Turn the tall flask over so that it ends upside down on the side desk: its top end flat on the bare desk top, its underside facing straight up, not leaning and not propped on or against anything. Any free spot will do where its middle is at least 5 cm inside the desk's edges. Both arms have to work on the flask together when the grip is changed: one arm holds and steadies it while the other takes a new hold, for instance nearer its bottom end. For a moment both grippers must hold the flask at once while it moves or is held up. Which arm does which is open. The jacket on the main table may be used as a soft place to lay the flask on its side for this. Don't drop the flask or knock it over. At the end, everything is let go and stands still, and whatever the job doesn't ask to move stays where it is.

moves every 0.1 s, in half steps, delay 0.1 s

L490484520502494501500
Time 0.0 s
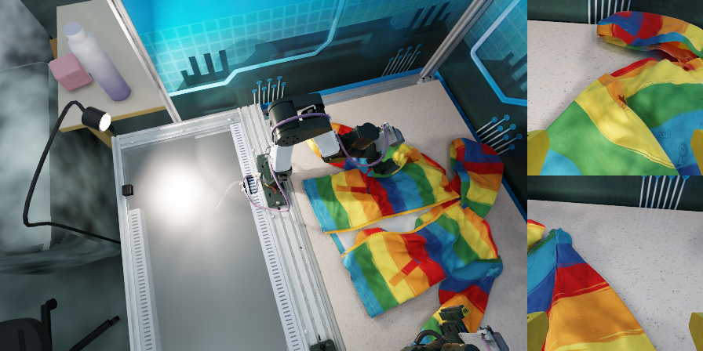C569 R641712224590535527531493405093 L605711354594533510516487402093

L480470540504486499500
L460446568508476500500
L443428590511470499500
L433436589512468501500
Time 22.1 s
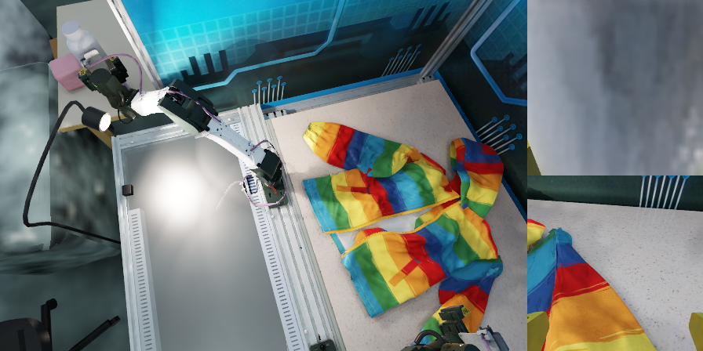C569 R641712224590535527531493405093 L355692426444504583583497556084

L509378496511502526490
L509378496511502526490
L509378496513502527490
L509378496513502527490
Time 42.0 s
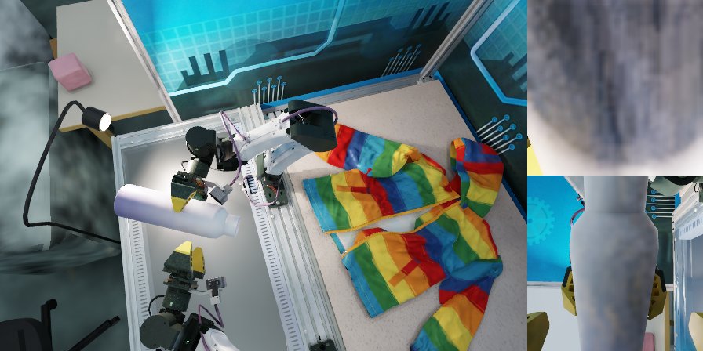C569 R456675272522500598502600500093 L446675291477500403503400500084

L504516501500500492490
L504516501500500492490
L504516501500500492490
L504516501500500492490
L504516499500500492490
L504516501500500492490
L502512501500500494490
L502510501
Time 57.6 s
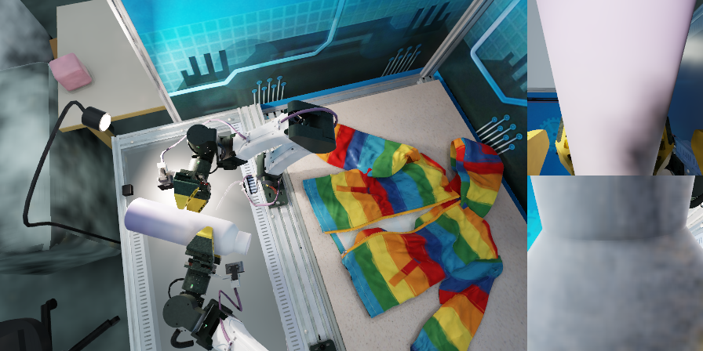C569 R467673281524500597500600500084 L448676292480500402499600500093

R486516535497494495490 L490506491499504496500
R488518536495494495490 L490504491499504496500
R489520538495496495490 L493502490
R492520537497496495490 L493500490
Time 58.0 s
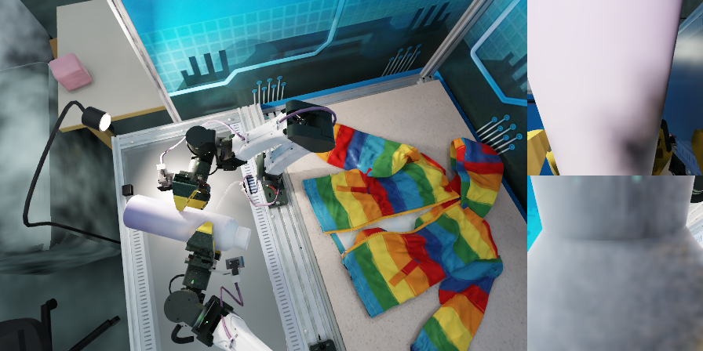C569 R467673284522500598500600500084 L448676292479500402500600500093

R492518535 L494500490
R495516534 L494502490
R493516531 L494502492
R492514529 L494500492
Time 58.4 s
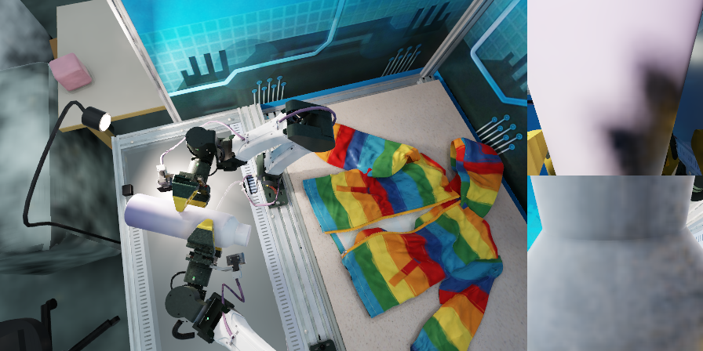C569 R467674285521500598501600500084 L448676291479500402500600500093

R492512527 L494500492
R491512524 L493500494
R491512524 L493500494
R491512524 L493500494
R491512524 L493500494
R491512524 L493500494
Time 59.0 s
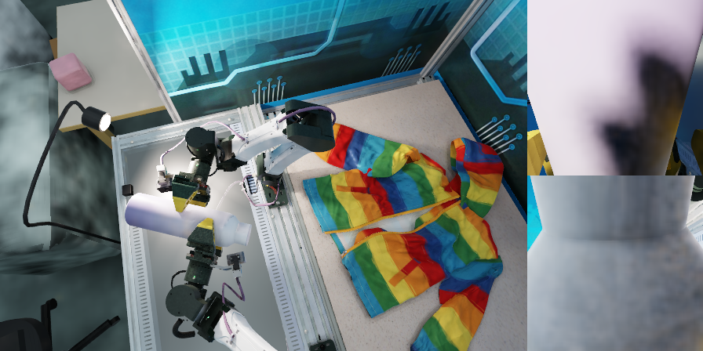C569 R467674286521500598501600500084 L448676291479500402500600500093

R495510519 L495500495
R497508510 L495500495
R495504503 L497498497
R494504498 L496498499
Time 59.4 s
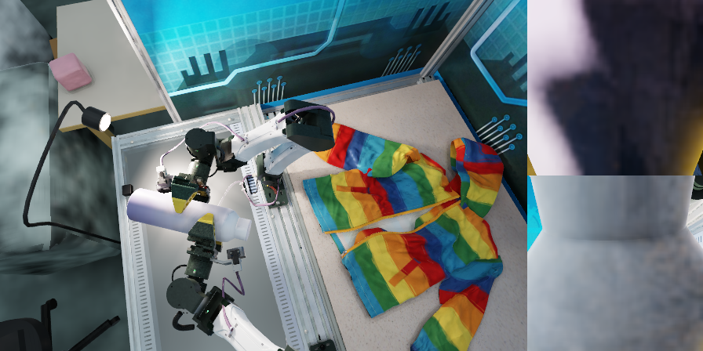C569 R467675289521500598501600500084 L447677290479500402501600500093

R492504498
R494504498
R494504498
R494504498
R494504498
R494504498
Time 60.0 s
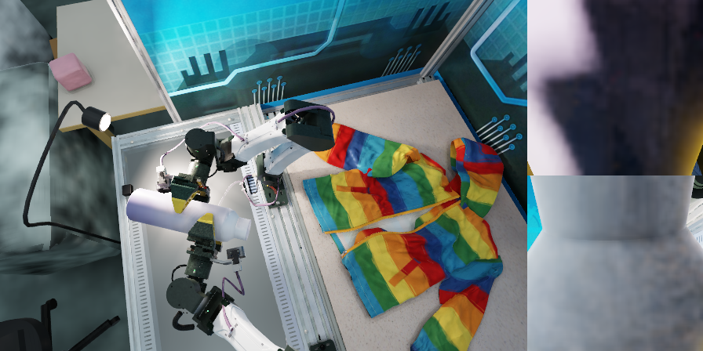C569 R467675289521500598501600500084 L447677290478500402501600500093

R494504498
R494504498
R497504497 L501498498501500502460
R497502497 L500498500501500502460
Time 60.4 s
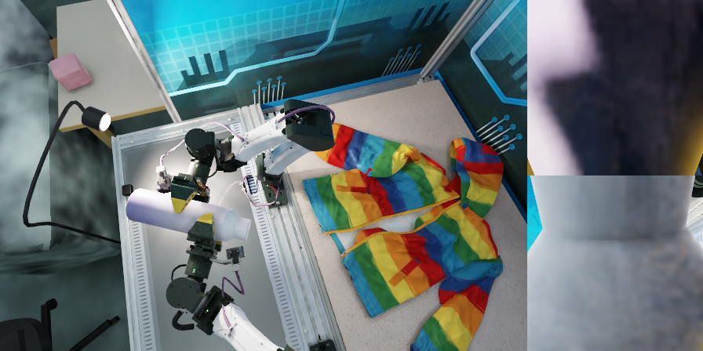C569 R466675289521500598501600499084 L447677290478500402502600500088

L500500500502500501460
L501500498500500500460
L501500498500500500460
hold
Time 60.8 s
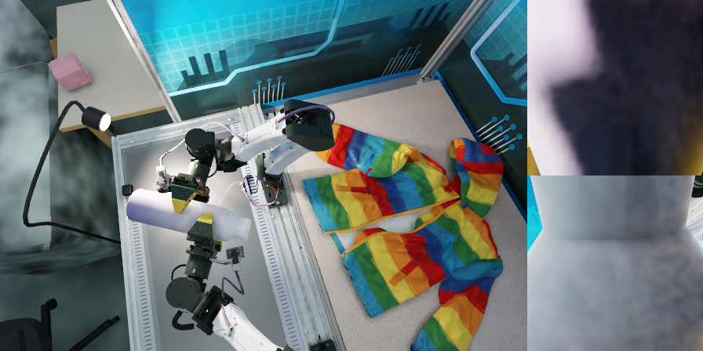C569 R466675289521500598502600499084 L447677290478500403501600500084

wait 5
R501514498494500490514 L502496501501500504490
R499526496490500483510 L502492501500500506490
R495536482488500476509 L502488501500500508490
R495552467483500466500 L504482501500498515490
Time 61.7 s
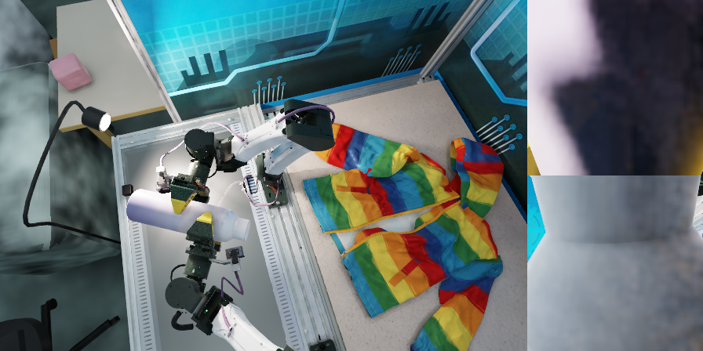C569 R466675289521500598500600500092 L446677290477501403503600500084

R492554440483500464500 L504480501499498516490
R493554421484502462500 L506478502499498516490
R501554421484504462500 L506478502499498518490
R522552429486508463500 L506476502499498518490
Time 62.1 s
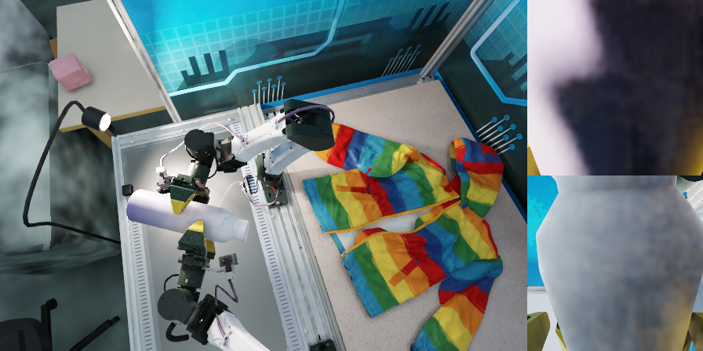C569 R461675283517500599500600500092 L446677290477501403504600500084

R535548443488510463500 L505476504499498518490
R539546451488512463500 L503472503501498519490
R534544453488510463500 L503472503501498519490
R531544457486508461500 L503472503501498519490
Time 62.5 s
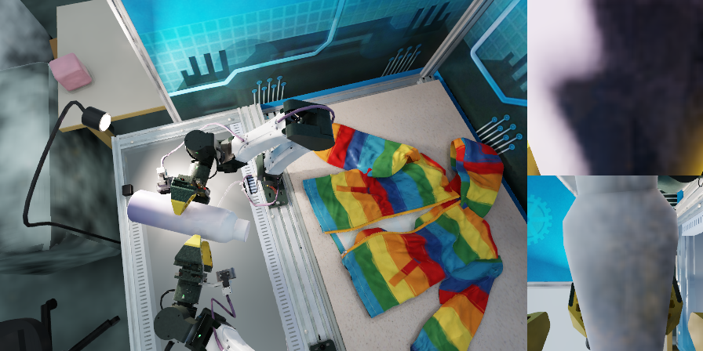C569 R460675275517500599499600500092 L447678290477501403505600500084

R531548463486508461500 L503468503500498523490
R530550467486508461500 L503466503499498525490
R530552467487508459500 L503464503499498525490
R530552467487508459500 L503464503499498525490
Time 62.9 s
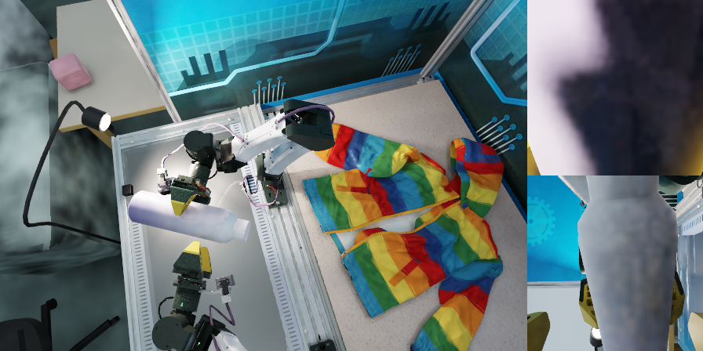C569 R460674272517500599499600501092 L447679290477502403507600500084

R531548465487508459500 L503464503499498525490
R531546471487508459500 L503464503499498525490
R531548478487508459500 L503466503499498525490
R530550482487508459500 L503466503499498525490
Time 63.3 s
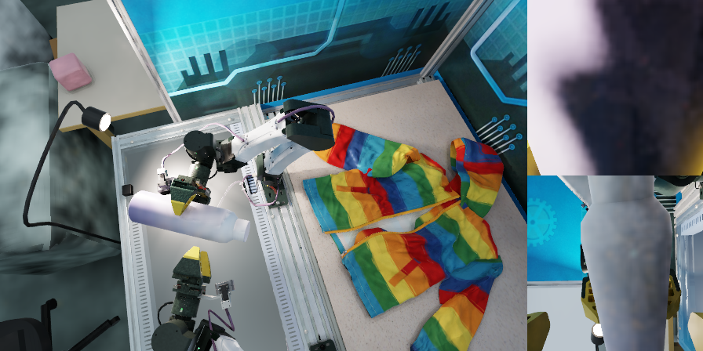C569 R461674269518500598498600501092 L447679290477502403507600500084

R530552483487506457500 L503466503499498525490
R530552483485506456500 L503466503500498523490
R527552485485506456500 L503468503500498523490
R527552485485506456500 L503468503500498523490
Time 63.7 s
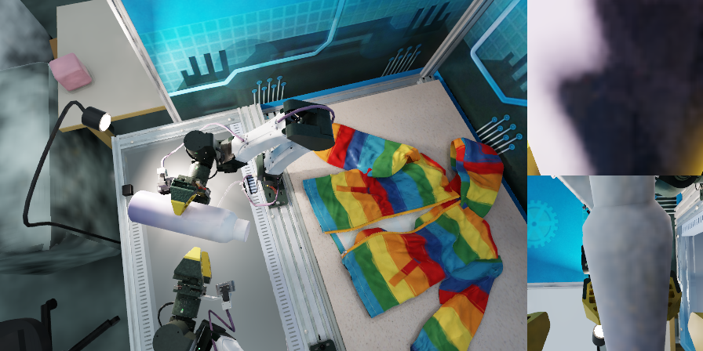C569 R461674269518499598498600501092 L447679290477502403506600500084

R527552485485506456500 L503468503498498522490
R527552485485506456500 L503468503498498520490
R527552485485506456500 L503468503498498520490
R527552485485506456500 L503472503499498518490
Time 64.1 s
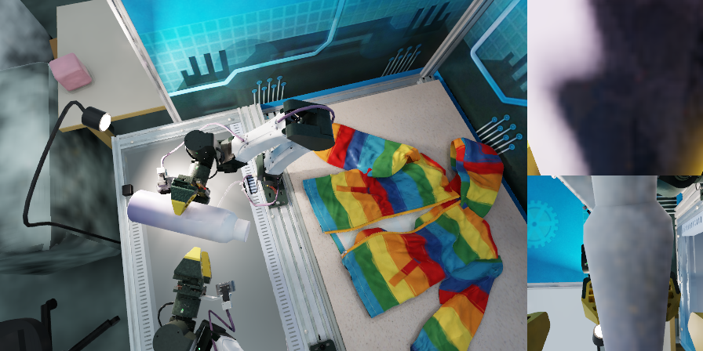C569 R461674269518499598498600501092 L447678290477501403504600500084

R522548488487506459500 L504472501499498516490
R513540489489504466500 L504472501499498516490
R508528494491502474500 L503472503499498516490
R505524497491500479500 L503472503499498518490
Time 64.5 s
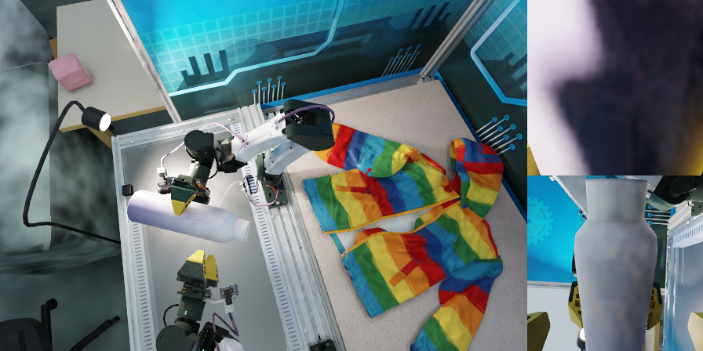C569 R464677268520500598507600498092 L447678290477501403504600500084

R505524497493500481500 L503472503499498518490
R505522497494500484500 L503472503499498518490
R505520497494500486500 L503472503499498516490
R505520497494500486500 L503472503499498518490
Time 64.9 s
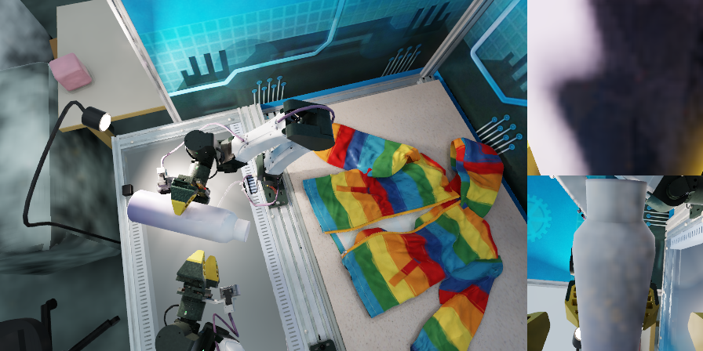C569 R464677267520501598510599497092 L447678290477501403504600500084

R504520499494500486500 L504472501499498518490
R502520499495500488500 L503472503499498518490
R502520499495500488500 L503472503499498516490
R502518499495500488500 L503472503499498518490
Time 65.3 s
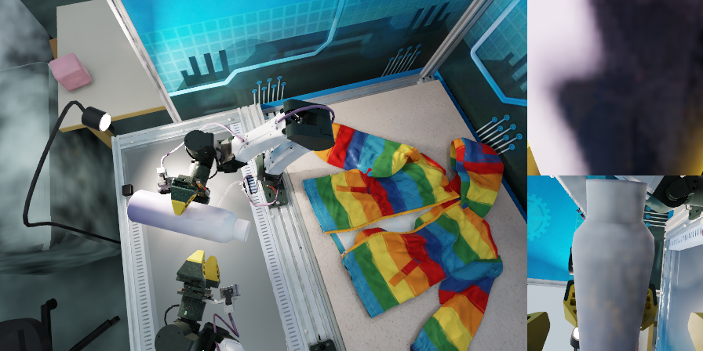C569 R464677267520501598511599497092 L447678290477501403504600500084

R502518499495500488500 L504472501499498516490
R502520499495500488500 L503472503499498518490
R502520499495500488500 L503472503499498518490
R502520499495500488500 L503472503499498516490
R502518499495500488500 L504472501499498516490
R502520499495500488500 L503472503499498518490
R502518499496500491500 L503472503499498518490
R502516499496500491500 L503472503499498518490
R502516499496500491500 L503472503499498518490
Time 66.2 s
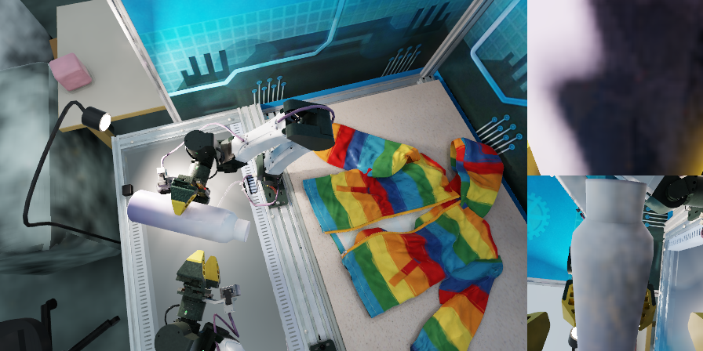C569 R464678267520501598512599496092 L447678290477501403504600500084

R502516499496500491500 L503472503499498516490
R502516499496500491500 L503472503499498516490
R502516499496500491500 L504472501499498516490
R502516499496500493500 L504472501499498518490
R502512499498500493500 L503472503499498518490
R501508498 L503472503499498518490
R500504500 L503472503499498516490
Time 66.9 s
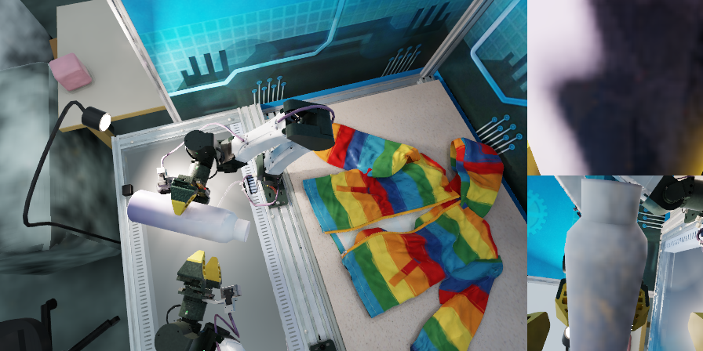C569 R464679267520502598516599495092 L447678290477501403504600500084

L503472503499498516490
L503472503499498518490
L503472503499498518490
L503472503499498518490
L503472503499498516490
L504472501499498516490
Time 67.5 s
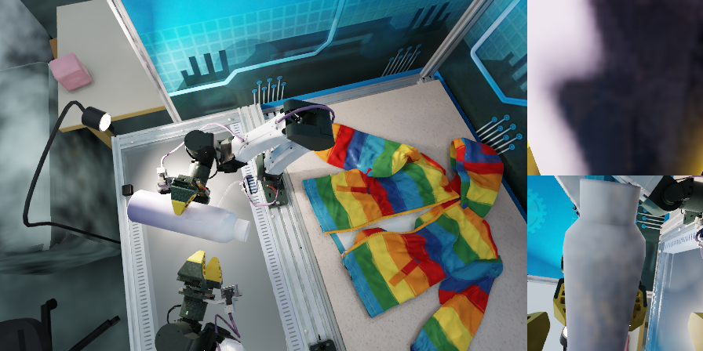C569 R464680267520502598517598495092 L447678290477501403504600500084

L504472501499498516490
L504472501499498516490
L504474501499498516490
L504474501499498516490
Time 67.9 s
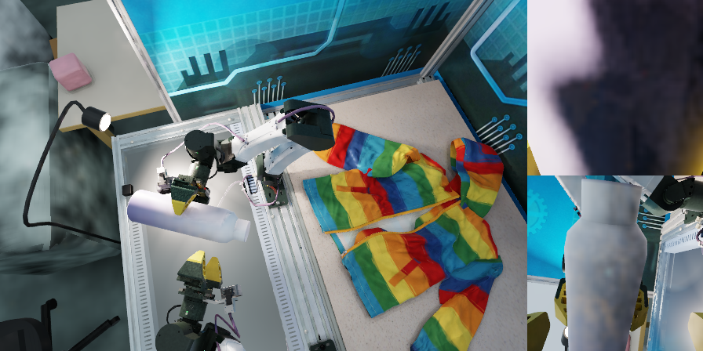C569 R464679267520502598516599495092 L447678290477501403504600500084

L504474501499498516490
L504474501499498516490
L504474501499498516490
L504474501499498516490
L504476501500498515490
L502480501499498512490
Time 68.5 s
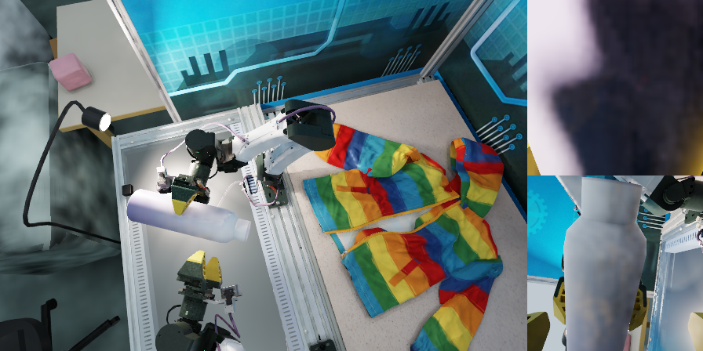C569 R464679267520502598516599495092 L447677290477500403501600500084

L500486500500498508490
L500490500
L498494499
L498494499
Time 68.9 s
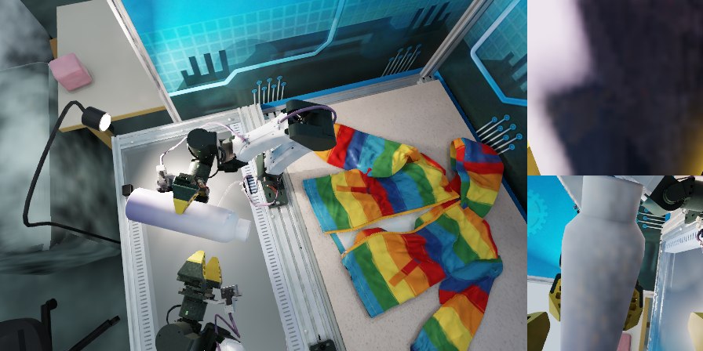C569 R464679267520502598516599495092 L447675290477499403497600500084

L498494501
L498494499
L498494499
L498494501
L498494501
L498494501
L498494501
L498494501
L498494501
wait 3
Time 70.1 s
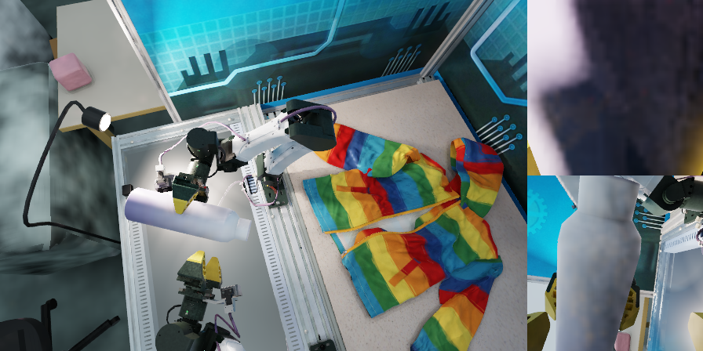C569 R464680267520502598516599495092 L447674290478499402496600500084

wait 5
L496502505501504502490
L492502512502510507490
L489504524504516514490
L485506531506522516490
L482512541509528519490
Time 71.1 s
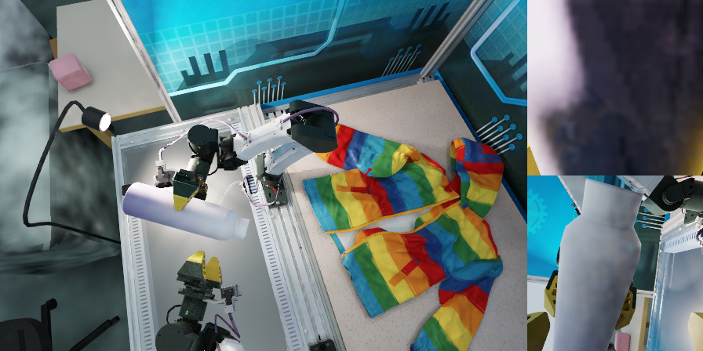C569 R464680267520502598516599495092 L446673292474498403488599501084

L479518546511534520490
L475524551513538520490
L470530554514542518490
L468538555514542516490
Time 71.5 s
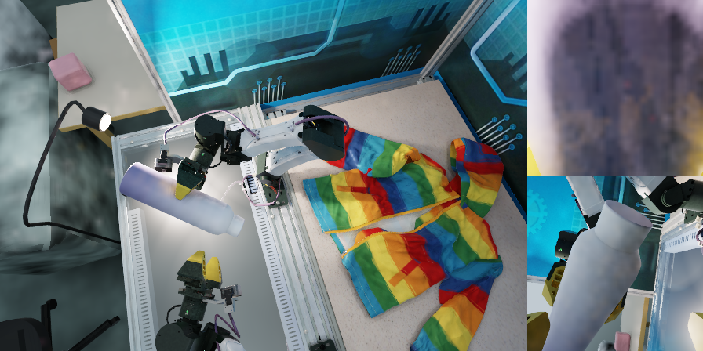C569 R464680267520502598516599495092 L444670299461497408471595509084

L468544555515544515490
L470544556517544515490
L470540556518544516490
L469538558520544516490
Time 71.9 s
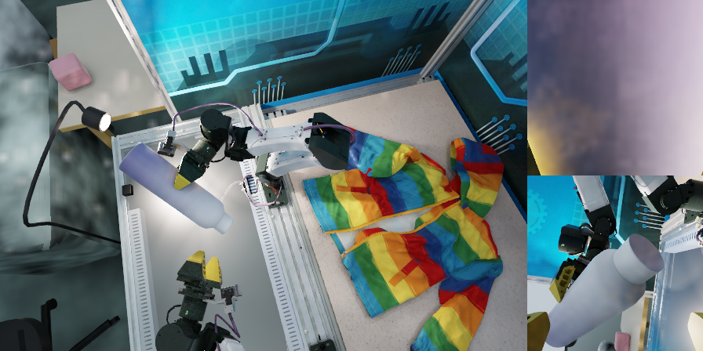C569 R464680267520502598516599495092 L441670307445497416460588523084

L469538558520544516490
L471538558521544514490
L473536559523544515490
L475532559525546515490
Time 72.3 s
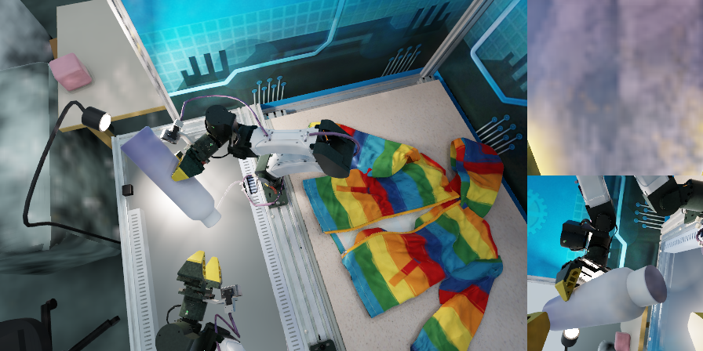C569 R464680267520502598516599495092 L437670315431497428454579541084

L475532559527546516490
L477532560527546514490
L476532562527546514490
L478528562528546512490
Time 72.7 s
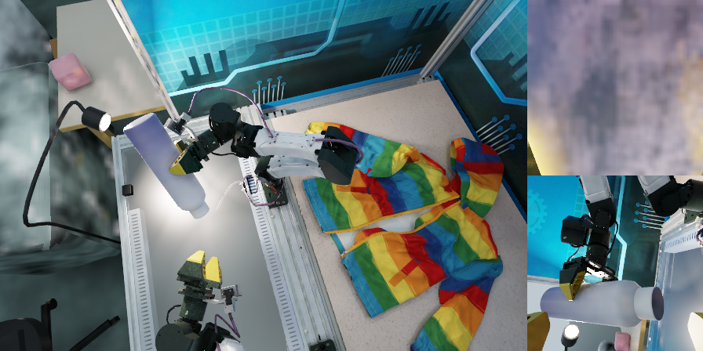C569 R464680267520502598516599495092 L435669323419497442454566560084

L479526560530546513490
L481522561532546513490
L483520562534546514490
L481518565534546514490
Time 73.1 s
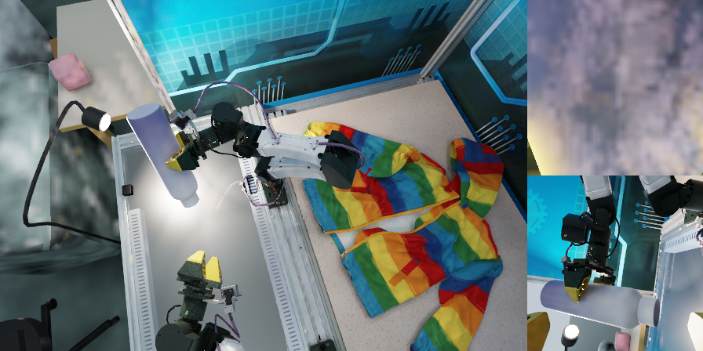C569 R464680267520502598516599495092 L432670330410497457462552576084

L483516566534548512490
L483514566534548512490
L483510568537548510490
L483506568537548510490
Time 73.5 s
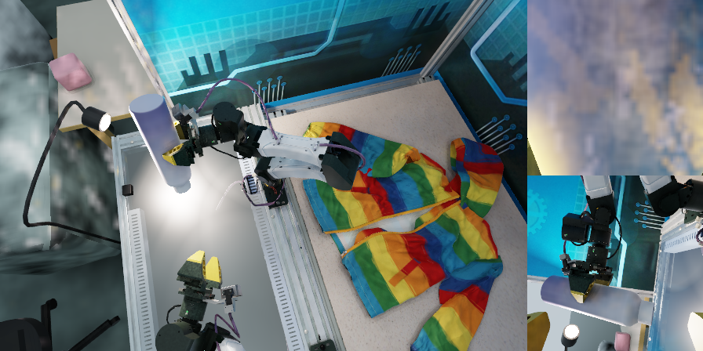C569 R464680267520502598516599495092 L430670338403497475475536590084

L483506568537548510490
L480504571535548508490
L479498573537548508490
L479488573539548509490
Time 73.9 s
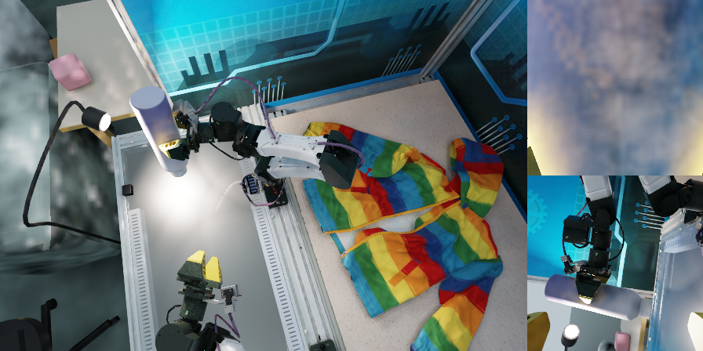C569 R464680267520502598516599495092 L427672347400499494494521598084

L479474573540548513490
L467458572537542517490
L457444571531538521490
L441432569526530526490
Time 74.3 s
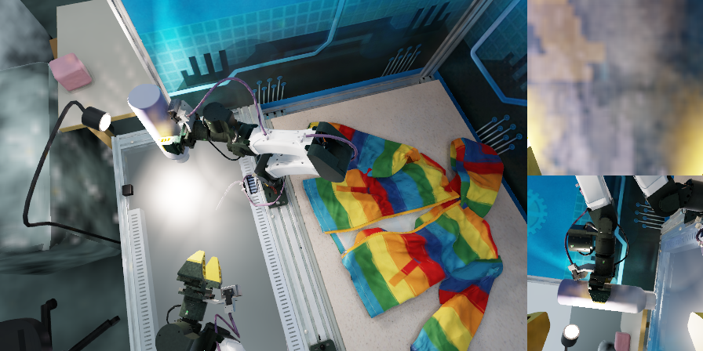C569 R464680267520502598516599495092 L423679357401508514514506599084

L433416566522526533490
L451408548519518536490
L449404542516518538490
L443406540514518537490
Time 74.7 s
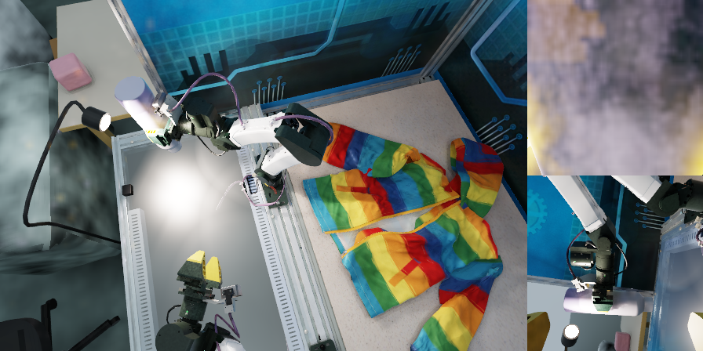C569 R464680267520502598516599495092 L414680366403509524524501597084

L450414536513516535490
L443424532512518532490
L437428526510518532490
L445428520510516530490
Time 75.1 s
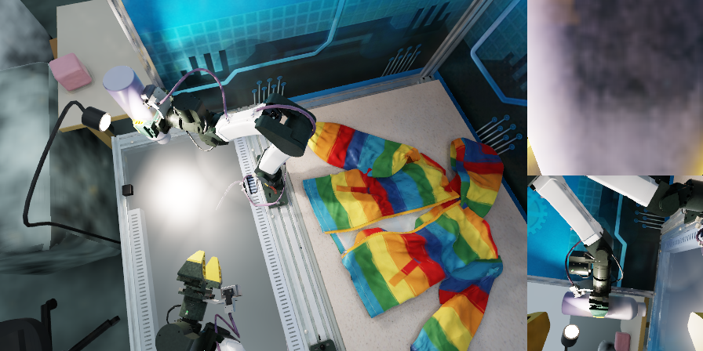C569 R464680267520502598516599495092 L405678372405506531531500595084

L440430520508518529490
L438430522508520531490
L445432520508518529490
L443436525508520529490
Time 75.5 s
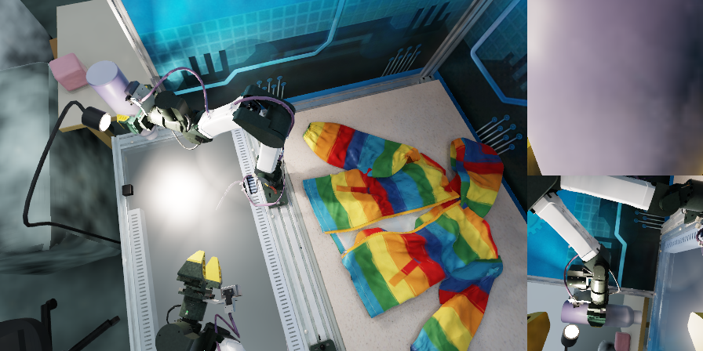C569 R464680267520502598516599495092 L394677375407505537536499593084

L443438534506522529490
L452436530506520529490
L454438537507520527490
L454440545507522527490
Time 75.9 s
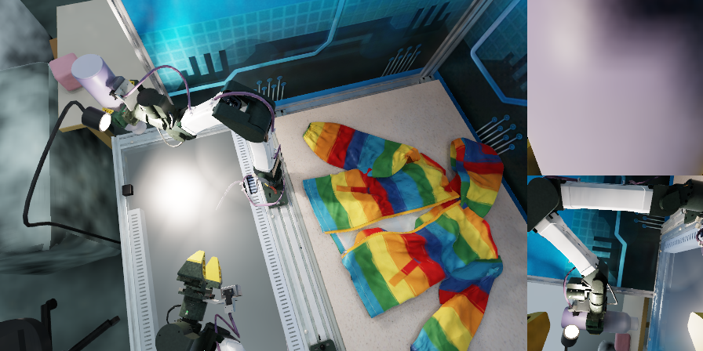C569 R464680267520502598516599495092 L385676380410504544544498590084

L461442537507518527490
L461450549506520524490
L465456557504522522490
L471454550506520523490
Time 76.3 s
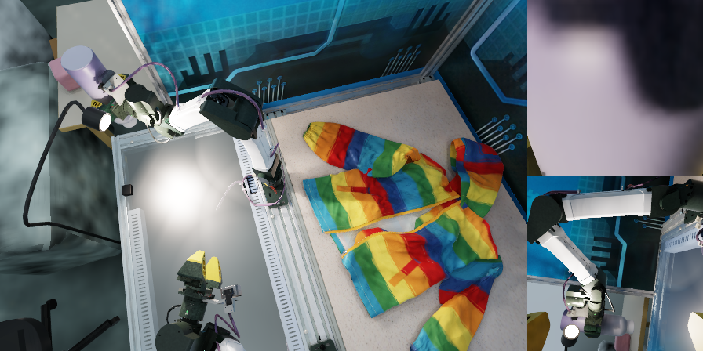C569 R464680267520502598516599495092 L377674386413500549549499587084

L474458563505524520490
L475466574504530516490
L478468562504526516490
L479476567503530513490
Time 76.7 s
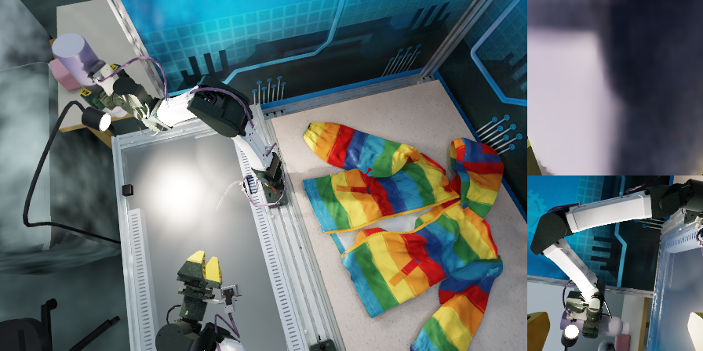C569 R464680267520502598516599495092 L370671394418496557557500582084

L479484573501532511490
L481484561501528511490
L483490568502532509490
L483492574500536508490
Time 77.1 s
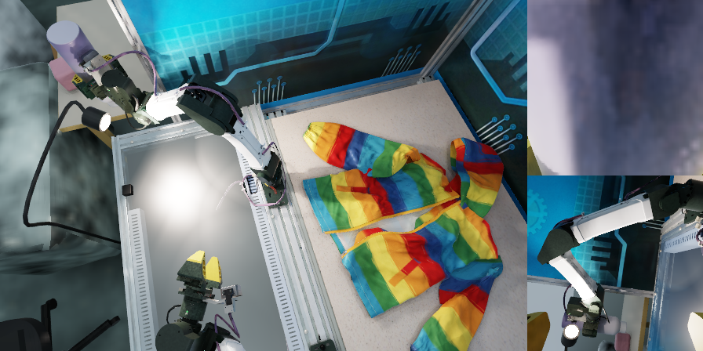C569 R464680267520502598516599495092 L365671404425495566566500575084

L484488562502530509490
L487492569500532508490
L487496575500536506490
L488494563502530509490
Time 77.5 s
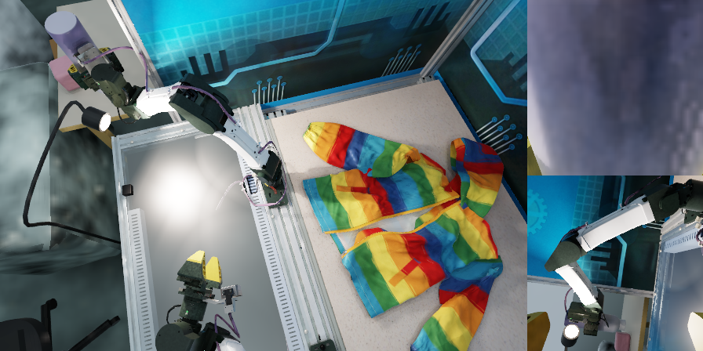C569 R464680267520502598516599495092 L361671414434495575575501566084

L487506559502522507490
L487516554501514504490
L483528545500510506490
L487540530500506506490
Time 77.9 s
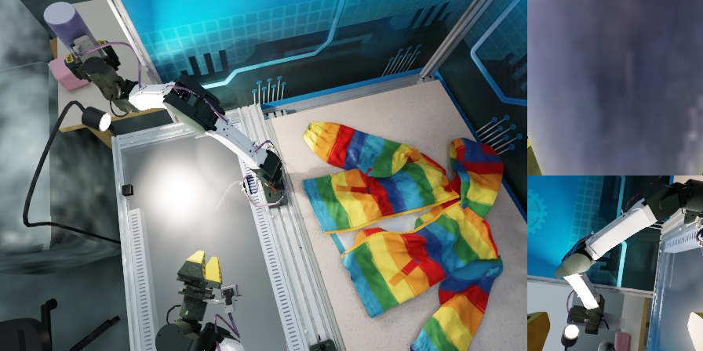C569 R464680267520502598516599495092 L357672423442494581581501559084

L496544513501504504490
L497536503502502507490
L498522499503502511490
L501516498504502514490
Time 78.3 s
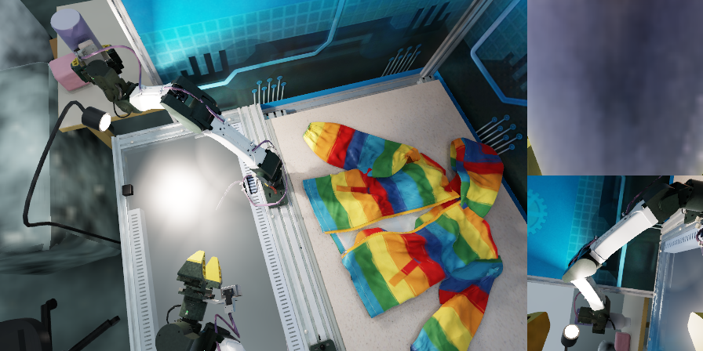C569 R464680267520502598516599495092 L356681426443498582582499557084

L502522499503504511490
L502530499502504507490
L502538499501502502490
L503540497499502502490
